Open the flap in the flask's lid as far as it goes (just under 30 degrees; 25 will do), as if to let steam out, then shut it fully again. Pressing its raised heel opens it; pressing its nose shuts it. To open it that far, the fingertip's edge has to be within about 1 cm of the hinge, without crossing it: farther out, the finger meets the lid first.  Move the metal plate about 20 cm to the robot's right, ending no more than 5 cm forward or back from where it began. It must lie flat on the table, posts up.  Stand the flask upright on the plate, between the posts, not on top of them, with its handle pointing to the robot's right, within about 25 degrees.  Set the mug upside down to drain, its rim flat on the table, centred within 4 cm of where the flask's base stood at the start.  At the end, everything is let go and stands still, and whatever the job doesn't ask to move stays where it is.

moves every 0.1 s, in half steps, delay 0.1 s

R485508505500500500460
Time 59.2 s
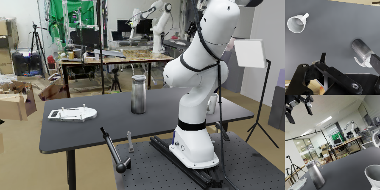C520 R572538559482598510410488459088e565478434

R471514507498500499460
R441528517498500496460
R415542523498500496460
R383558533497500493460
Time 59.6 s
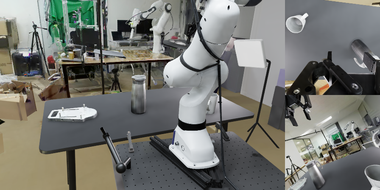C520 R567540560484598509410489458057e564478436

R361572538497500493460
R346580542495502492460
R339584545495502492462
R339584545495502492471
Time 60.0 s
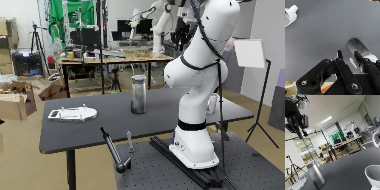C520 R545551565490599506410493458020e561475442

R340584548494502494480
R340584548494502494489
R341582549494502494500
R345576551493502493500
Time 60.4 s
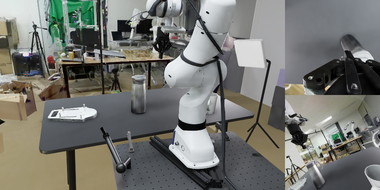C520 R522563571495600504410497457000e556473455

R345572554493502493500
R363562552494504494500
R380554548496504495500
R410540542496502495500
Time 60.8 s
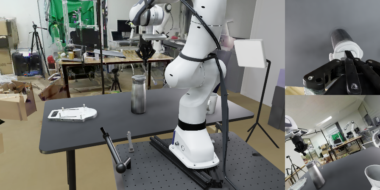C520 R501574576498600501410499457000e548473469

R436528535
R464514526
R482504520
R494498513
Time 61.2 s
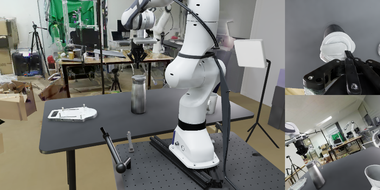C520 R493578579499600499410499457000e544474477

R497496508
R498496506
R499498504
hold
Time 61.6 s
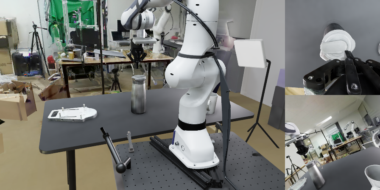C520 R493577580499600500410499457000e544475478

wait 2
R500520500501490498500
R501538498501480498500
R502538497501480498500
R505546496500482500500
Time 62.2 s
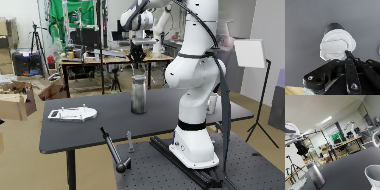C520 R492580580500600500412500453000e543475479

R506544494500488500500
R506542494502490501500
R506534494502492501500
R507530493502492501500
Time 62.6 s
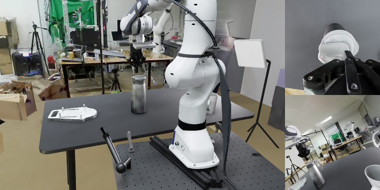C520 R493585580501600499413500450000e542475481

R507526493502494501500
R507524493
R506524494
R506526494
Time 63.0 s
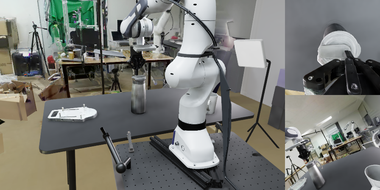C520 R493588580501600499414500449000e542476482

R506520494
R507516493
R507512493
R509510494
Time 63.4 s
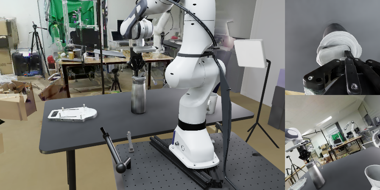C520 R492590580500600499414500449000e542476483

R509510494
R509510494
R509510494
R509510494
R509510494
R508510491
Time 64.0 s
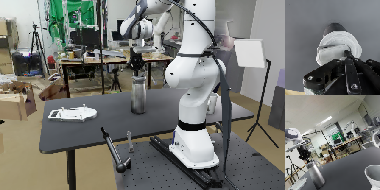C520 R492590580500600500415500448000e542476482

R508510491
R509510494
R509510494
R509510494
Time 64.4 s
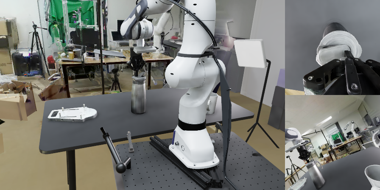C520 R492590580500600501415500448000e542476482

R509510494
R510492495
R514476497
R527458506
R539440514
R551448521
R552460522
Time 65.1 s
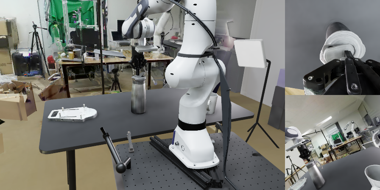C520 R496587582500600502415500447000e543475481

R542472520
R526490512
R511500505
R504508501
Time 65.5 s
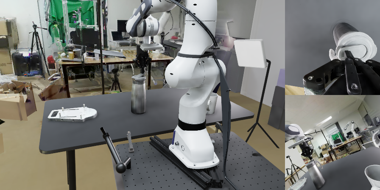C520 R502586584500600502415501448000e544475481

R502510501
R503510502
R501508506
R500508507
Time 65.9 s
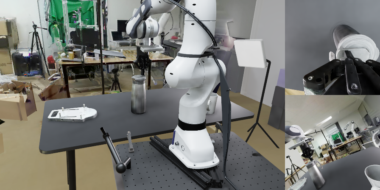C520 R502589584500600500415500447000e544476482

R500510507
R500510507
R500510507
R500510507
R500510507
R500510507
R501510506
R499510504
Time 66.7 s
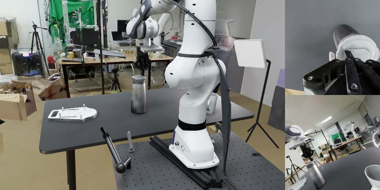C520 R502589584500600500415500447000e543476482

R499510504
R499510504
R499510504
R499510504
R499510504
R499510504
R499510504
R496496502
R492480502
R471460493
R448438485
R405436469
R371440452
R347462438498506499540
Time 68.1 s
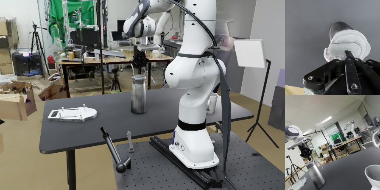C520 R492585582499600502416500446000e542476481

R337482431497510498540
R339510435495514497540
R343534445495518497534
R346554454497520498525
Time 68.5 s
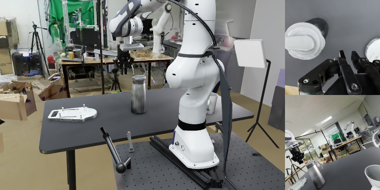C520 R469587570499600501414500449030e537477482

R344564460498522499517
R342570464498522499508
R339568464498522499500
R337568465500522500500
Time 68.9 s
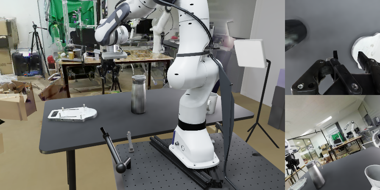C520 R448599561500600500410500456046e527482488

R334566465500522500500
R338564466500522500500
R342562468500522500500
R361552476500520500500
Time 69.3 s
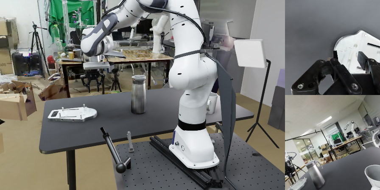C520 R426611553500600500407500464046e515490495

R375544483500518500500
R403530494500516500500
R425518501500514500500
R451504509501512498500
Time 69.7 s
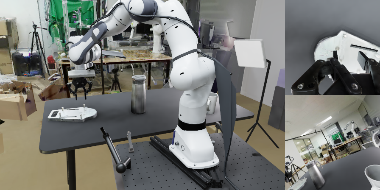C520 R412619548499600500405499469046e506497498

R470492514501508498500
R482486512501508498500
R488482511499506497500
R490482508501506496500
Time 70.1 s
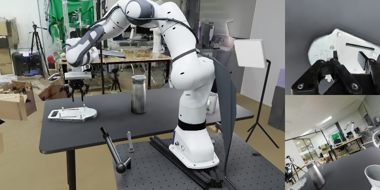C520 R409620549499600500405499470046e504500499

R490482505501506496500
R492484505501506496500
R492484505501506496500
R492484505501506496500
R492484505501506496500
R492484505501506496500
R492484505499506497500
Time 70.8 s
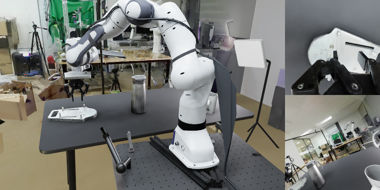C520 R408619549498600501404499471046e504500499

R496486502498504496500
R499490502
R502494501
hold
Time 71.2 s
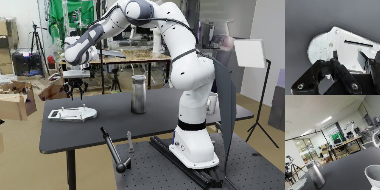C520 R408618550499600501404499472046e503500499

hold
hold
hold
hold
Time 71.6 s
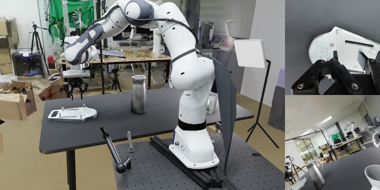C520 R408618550500600500404500472046e503501499

hold
R498502496
R498502496
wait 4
R507516490
R514534483
R523558472
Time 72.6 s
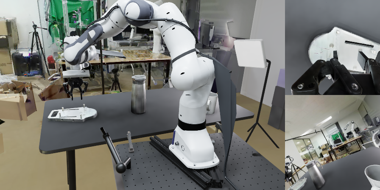C520 R408619549501600500404501472046e503501499

R532578466
R532580466
R526578474
R518566483
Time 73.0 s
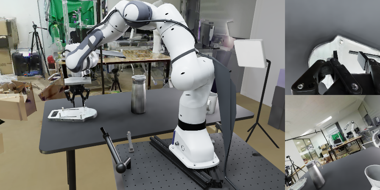C520 R412630544502600498404502472046e501503499

R514554490504500505500
R509542494505500503500
R508532495505498503500
R506526499505498503500
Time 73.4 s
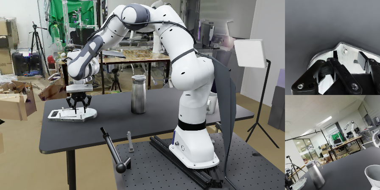C520 R413638543502600498404502473046e500506500

R504522501506498506500
R503522502506498506500
R504522501505498503500
R504522501505498503500
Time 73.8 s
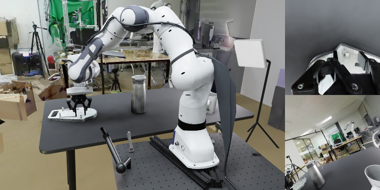C520 R413641543502600498404501473046e499507501

R503520499505498503500
R502514501507498504500
R501508503507498504500
R501504503505498503500
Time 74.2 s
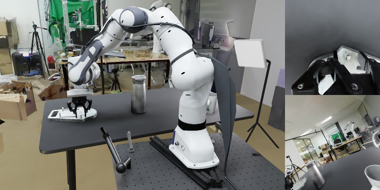C520 R413643543502600498404501473046e498508501

R503500502505498503500
R502500504505498503500
R502500504505498503500
R503500502505498503500
R502500501505498503460
R502500501505498503460
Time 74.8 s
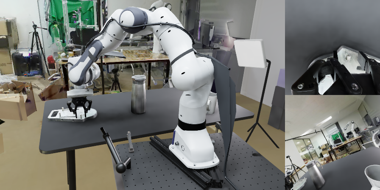C520 R413643543502600498404501473043e498508501

R502500501505498503460
R502500501505498503467
R502500501505498503476
R503500502505498503485
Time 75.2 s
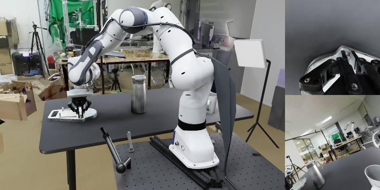C520 R413643543502600498404501473013e498508501

R503500499505498503488
R503500499502498504488
R503500499501498503488
hold
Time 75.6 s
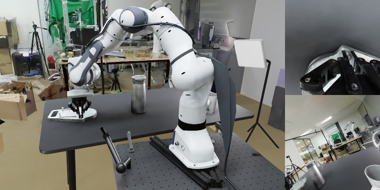C520 R413643543501600500404501473013e498508501

hold
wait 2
R509490501
R515478503
R535476509
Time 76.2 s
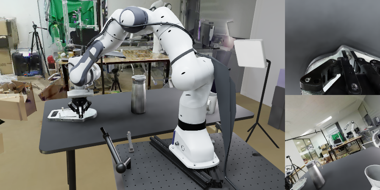C520 R413643543500600500404500473013e499507501

R555472515
R581472522
R603472529
R616472531
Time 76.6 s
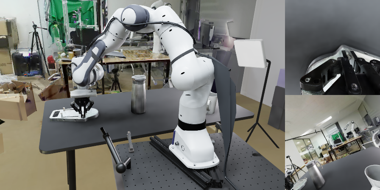C520 R419643545499600501404499471013e501505501

R622472530
R621474527
R619474523
R617474522
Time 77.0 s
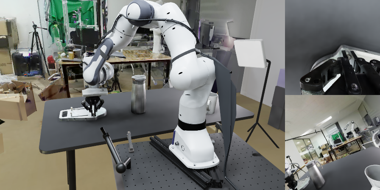C520 R434643550499600501404500471013e508500503

R616474521
R616474521
R613474521
R584474514
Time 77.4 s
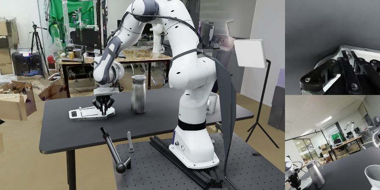C520 R449643554500600501404500471013e513496503

R575474513
R564474511
R560474511
R548474510
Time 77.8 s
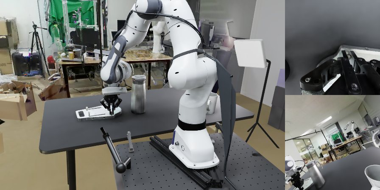C520 R458643556500600501404500471013e517493503

R544478510
R539480509
R535480509
R535482509
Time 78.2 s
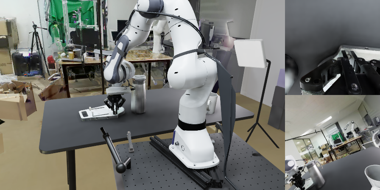C520 R462643557500600501404500471013e519492503

R531482508
R524488506
R520494506
R517500504
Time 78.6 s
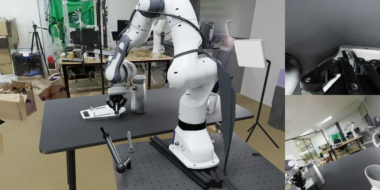C520 R464643558500600501404500471013e520492503

R517502504
R517502504
R517500504
R517502504
R517502504
R517500504
R517502504
R517502504
R517502504
R517500504
R517500504
